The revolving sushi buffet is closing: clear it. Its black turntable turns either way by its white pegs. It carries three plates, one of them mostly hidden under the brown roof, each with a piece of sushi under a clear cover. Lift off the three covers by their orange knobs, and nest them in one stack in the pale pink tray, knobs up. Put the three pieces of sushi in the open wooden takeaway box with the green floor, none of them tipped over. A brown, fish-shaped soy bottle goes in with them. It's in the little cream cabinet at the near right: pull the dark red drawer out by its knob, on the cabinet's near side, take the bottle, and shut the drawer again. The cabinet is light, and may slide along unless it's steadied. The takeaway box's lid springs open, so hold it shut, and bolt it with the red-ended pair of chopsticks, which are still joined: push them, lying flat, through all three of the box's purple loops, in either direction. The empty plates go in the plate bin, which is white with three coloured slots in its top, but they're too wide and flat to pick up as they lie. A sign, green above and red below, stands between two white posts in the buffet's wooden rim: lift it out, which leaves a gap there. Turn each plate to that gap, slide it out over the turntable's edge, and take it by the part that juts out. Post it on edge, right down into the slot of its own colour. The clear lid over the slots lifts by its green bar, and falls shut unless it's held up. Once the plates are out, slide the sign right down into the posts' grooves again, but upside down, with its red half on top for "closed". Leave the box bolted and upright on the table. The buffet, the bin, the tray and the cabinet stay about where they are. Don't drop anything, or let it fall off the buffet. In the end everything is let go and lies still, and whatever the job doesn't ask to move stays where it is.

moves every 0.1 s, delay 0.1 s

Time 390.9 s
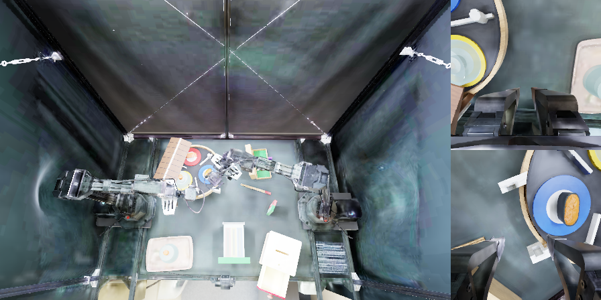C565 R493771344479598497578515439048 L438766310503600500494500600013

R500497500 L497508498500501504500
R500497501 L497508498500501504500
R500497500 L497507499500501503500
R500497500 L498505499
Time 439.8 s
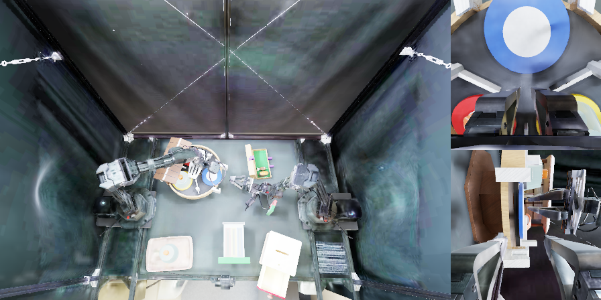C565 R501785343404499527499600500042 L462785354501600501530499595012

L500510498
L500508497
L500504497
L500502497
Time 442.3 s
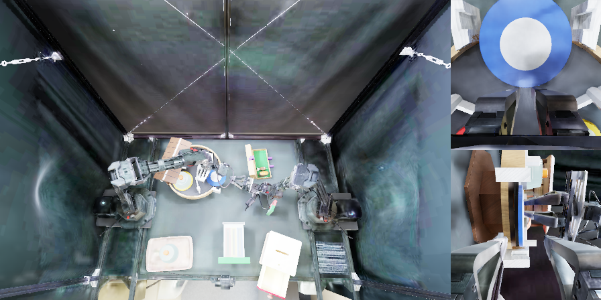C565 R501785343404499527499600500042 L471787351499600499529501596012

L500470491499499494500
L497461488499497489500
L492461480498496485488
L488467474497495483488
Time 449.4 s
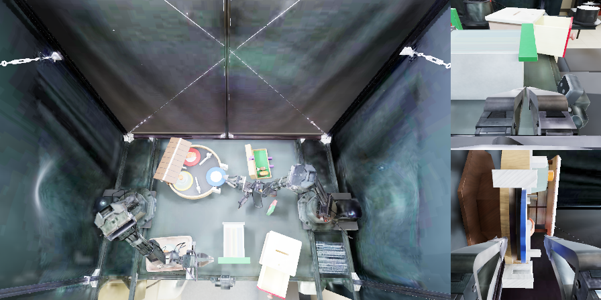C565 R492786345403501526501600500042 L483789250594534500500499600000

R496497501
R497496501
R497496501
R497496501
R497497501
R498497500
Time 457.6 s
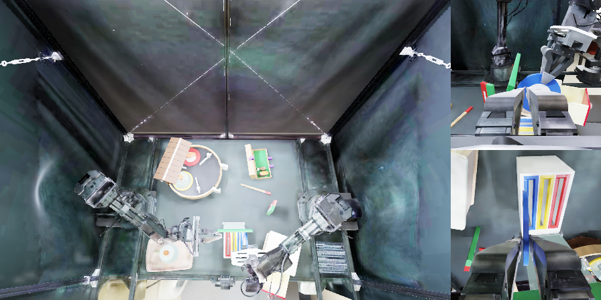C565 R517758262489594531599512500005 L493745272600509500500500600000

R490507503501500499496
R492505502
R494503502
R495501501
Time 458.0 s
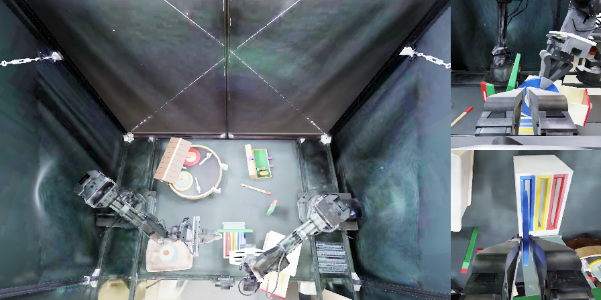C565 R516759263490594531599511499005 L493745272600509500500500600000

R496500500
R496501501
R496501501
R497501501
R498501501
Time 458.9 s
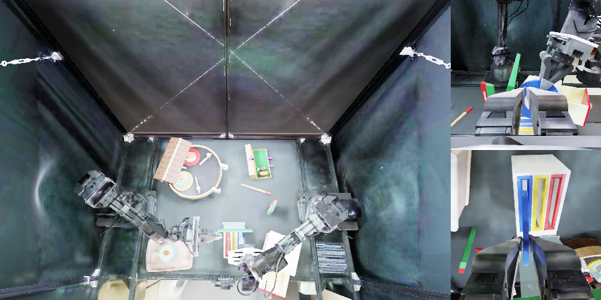C565 R515759263490594532599511500005 L493745272600509500500500600000

hold
R500501499
R500501500
R499502500
R499503500
R499503500
R500505500
R499506500500500499496
R500509500501500498496
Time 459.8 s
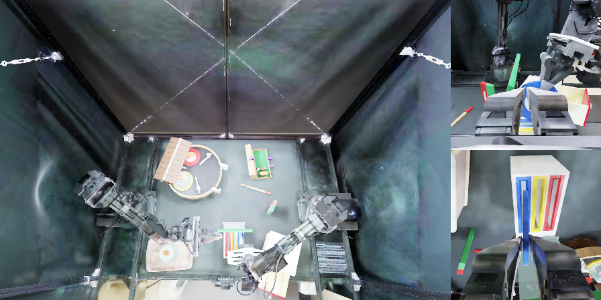C565 R514761263490594532599511500005 L493745272600509500500500600000

R501511500501500497496
R501510500
R501510501501500498496
R501510500502500498496
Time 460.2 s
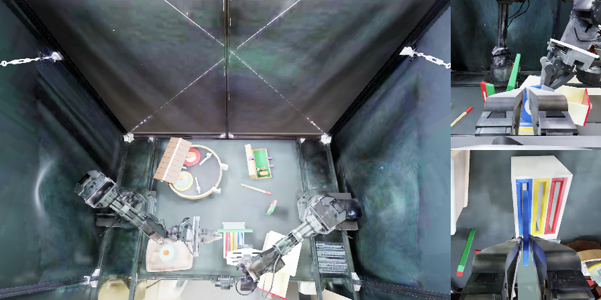C565 R514763262491594532600509500005 L493745272600509500500500600000

R502510500502500498496
R502508500
R502507500501500498496
R502505500
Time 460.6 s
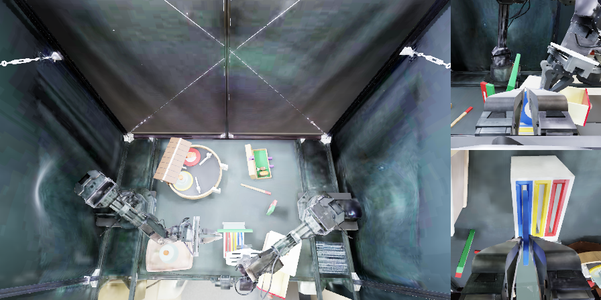C565 R514765262493594534600508500005 L493745272600509500500500600000

R502504500
R502502500
R502502500
R502502500
R502502500
hold
R502501500
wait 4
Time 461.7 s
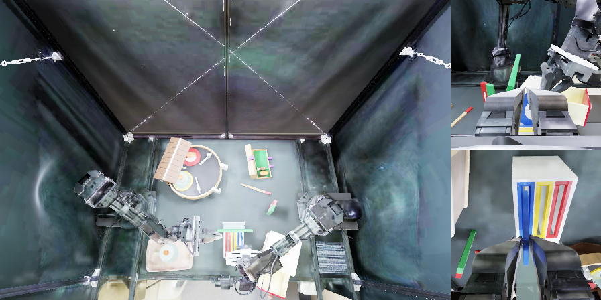C565 R514766263493594534600507500005 L493745272600508500500500600000

hold
R500504501
R499508502
R498516504499500498496
R497523506
R497530506499500497496
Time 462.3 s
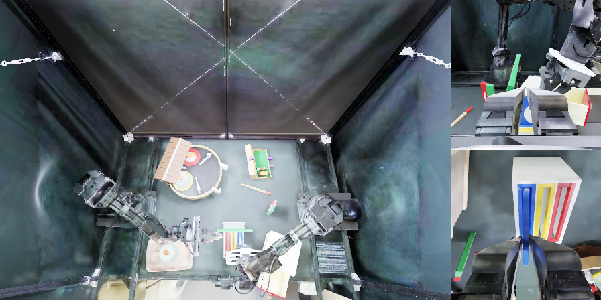C565 R514771264495594533600505500005 L493745272600508500500500600000

R498533505498500496496
R499530502498500496496
R499527501499500497496
R500519500500500498514
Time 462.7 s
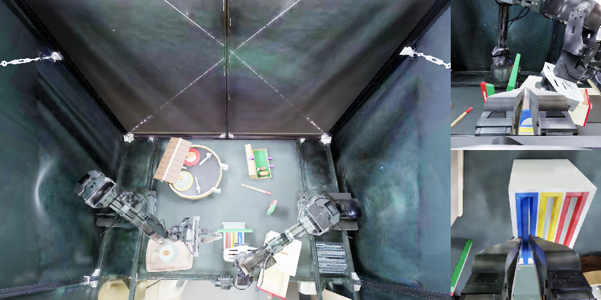C565 R513779265498595531600502500005 L493745272600508500500500600000

R500512500500500499512
R500507500500500499509
R500503499
R502488496
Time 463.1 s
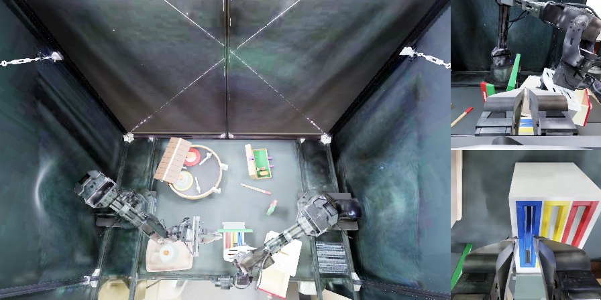C565 R514782265499595531600501500016 L493745272600508500500500600000

R505474491
R502476491
R513476489498500502500 L500501498
R524475488498501503500 L500502497
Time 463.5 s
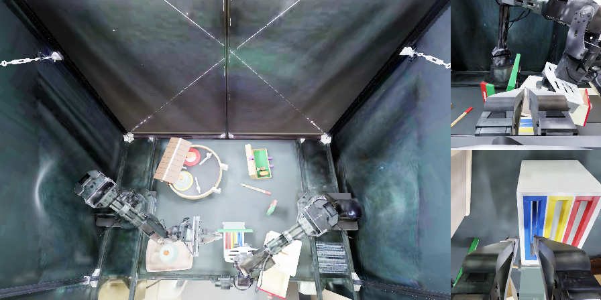C565 R517777264502595532600499499016 L493745272600508501499500600000

R529475489498501503500 L501503496
R535480490497506503500 L500510486500501503500
R539485493496512503500 L500516476500501505500
R536488494496513503500 L500517473500501505500
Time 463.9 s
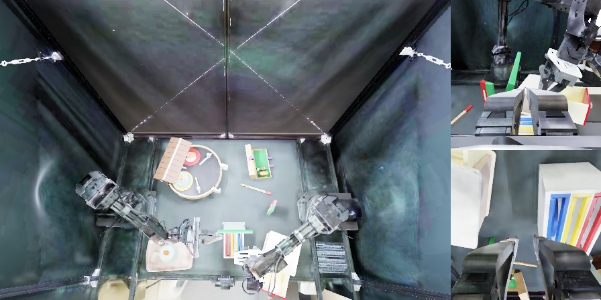C565 R529771261503595530599501488016 L493749267599512501499500600000

R535490493496516503484 L500521471500501505500
R536491493495519503484 L500525471500500505500
R532492490495521503495 L501530472500500506500
R526494487495521504500 L500532474499500506500
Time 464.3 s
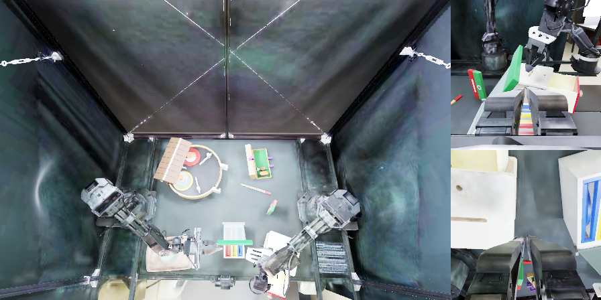C565 R541769259507597525593503464000 L493758258598518500500499600000

R515499481495521503500 L500536478500500507500
R508503477494521503500 L501536481499500506500
R503502483496513502500 L500525488499500504500
R499504481496513503500 L500524491499499504500
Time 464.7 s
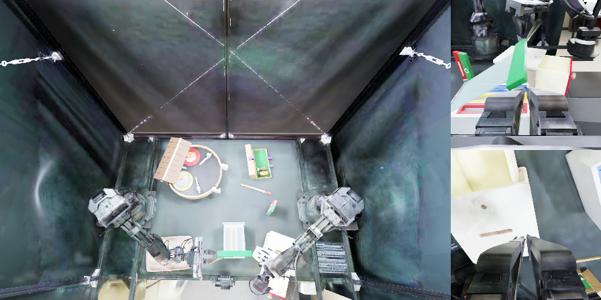C565 R544770254509598519582503443000 L493769252597525500500499600000

R497506476496517503500 L501527492499499504500
R496507471495521504500 L500531492500500505500
R496507470495522503500 L500529494500500504500
R496507469494522503500 L500527497499500504500
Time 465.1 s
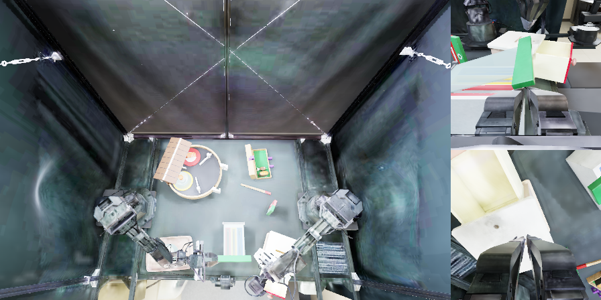C565 R544772247510599513567503426000 L493779250595530501499499600000

R496507469494521503500 L500526497499501503500
R496507469494521504500 L500523499
R496507469495521504500 L499522500500501502500
R496507470495522504500 L491515502
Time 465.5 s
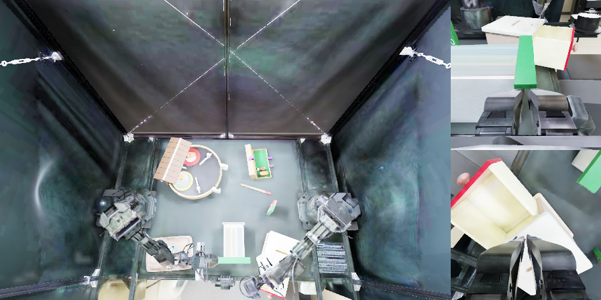C565 R544775238510599505543501410000 L493787249594533500500500600000

R496506470494522503500 L484510503
R495506469494522504500 L474503506500502502500
R496507469494521504500 L465497506499504504500
R496506468494521504500 L468483512497509507500
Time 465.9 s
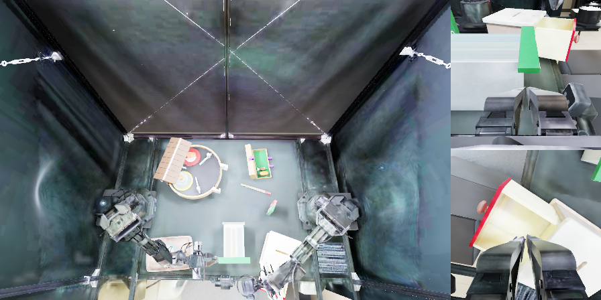C565 R543778229506600497512496401000 L485788251593536497503500600000

R496506468494521504500 L471476516495512510500
R495506469494522504500 L476474524496514511536
R496506469494522504500 L479474530496514512536
R496506470495520504500 L480481535499513512527
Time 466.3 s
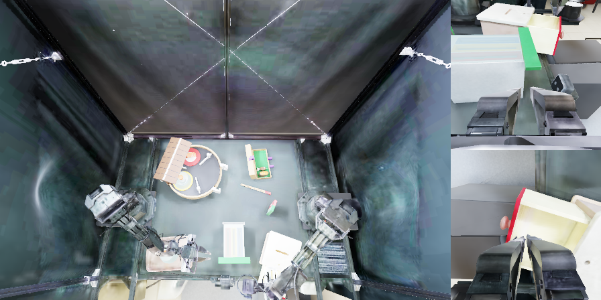C565 R542781220502600491484491402000 L478779257586547480519508598032

R496507470495518504500 L479487538501512511507
R496506475496513503500 L482495532502509509500
R497508477497508503500 L483499533504507509500
R498511478498504502500 L483501535506507510500
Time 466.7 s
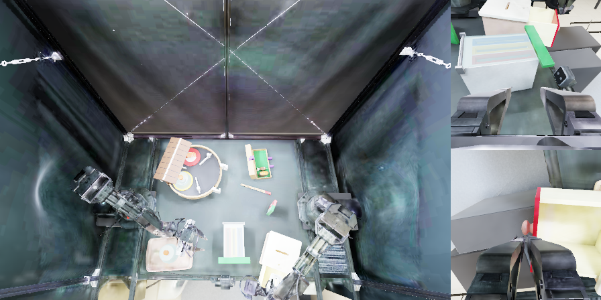C565 R542784213498599488468488406000 L473774268578555472529508595036

R498512477499503502500 L483501540506506510500
R499515478 L483501543506505512500
R499518479 L481501541508506513500
R499520481 L482501541509506513500
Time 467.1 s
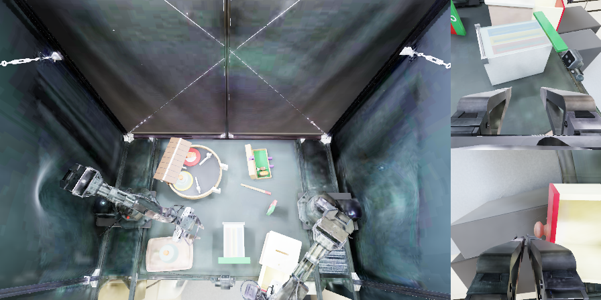C565 R542791208498599488466488407000 L468774282568567471535505593036

R499521485 L485498540510505512500
R499521488 L486496541510505513500
R499518491 L487497533508504512500
R499512495 L487497534508504513500
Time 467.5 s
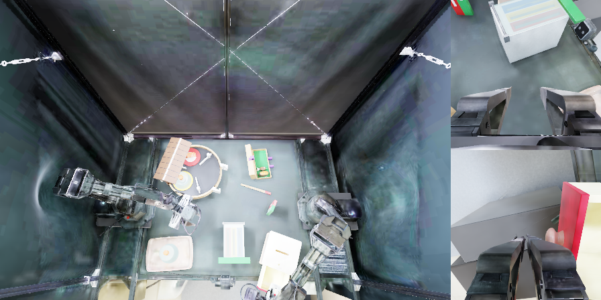C565 R542797205497599487466487407000 L463772295556579475541500591036

R501508497 L487496536509505514500
R502505497 L489496531508503512500
R501503498 L490497532508503514500
R501502497 L490498535509504517500
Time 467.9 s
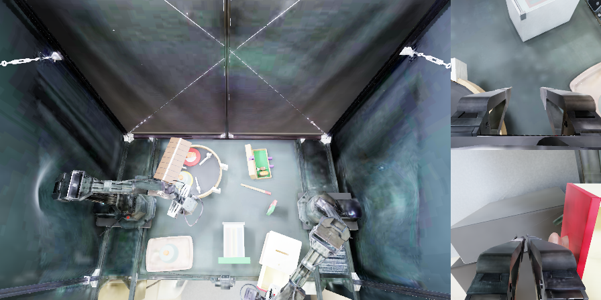C565 R542798205497599487466487407000 L459771305545588481545496589036

R501502498 L493500527506502514500
R501502497 L499501529507502515500
R501501498 L503502532508505517500
L503502525506503513500
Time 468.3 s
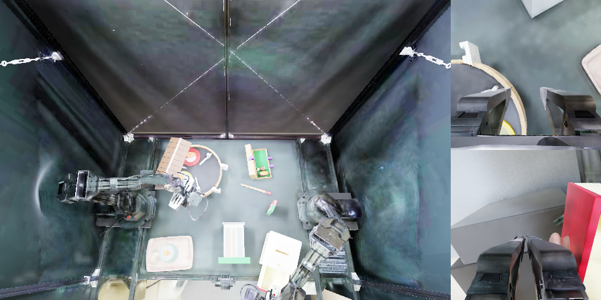C565 R542799204496599487466487407000 L459771317525596490551496586036

L505502524505502512500
L508502522505503512500
L508503522505503512500
L505502517503502509500
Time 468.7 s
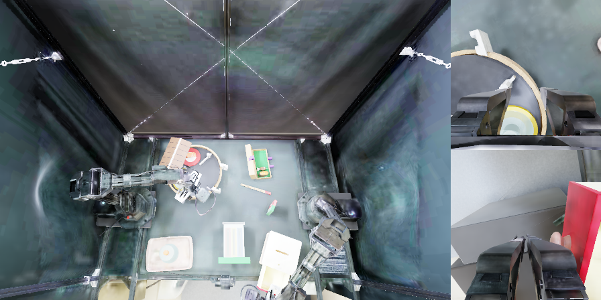C565 R542799204496599487466487407000 L461771324512599496555497583036

L504504513502501507500
L503505511502501506500
L503505510502501505500
L502505509501501505500
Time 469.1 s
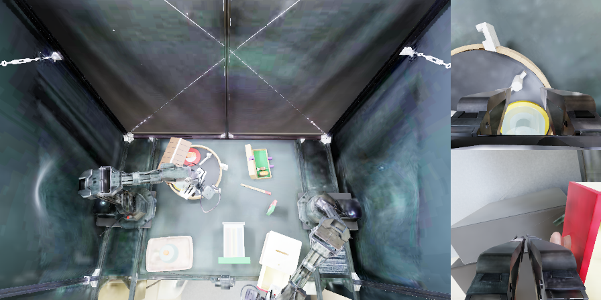C565 R542799204496599487466487407000 L462773327505600498557498582036

L502504508501500504500
L501503506501500503500
L501504504
L501506503500500502500
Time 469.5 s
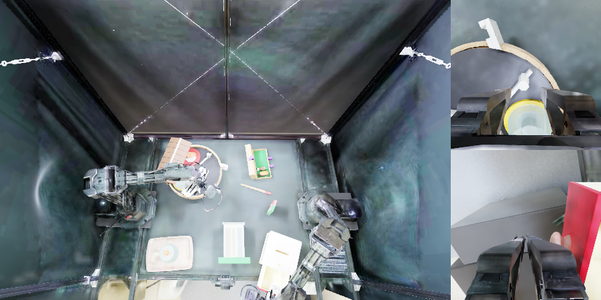C565 R542799204496599487466487407000 L463774329502600500558499582036

L500505502
L500502501
hold
hold
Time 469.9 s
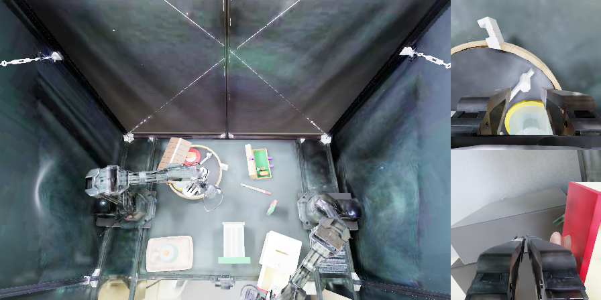C565 R542799204496599487467487407000 L463776330501600500558499581036

R501500504501500500500 L499503500
R503501509502500499500 L499506500
R506500518505499498500 L500512501
R509498526508500498500 L498518500
R510495531509500498500 L496519500
R510493535509500497500 L495518499
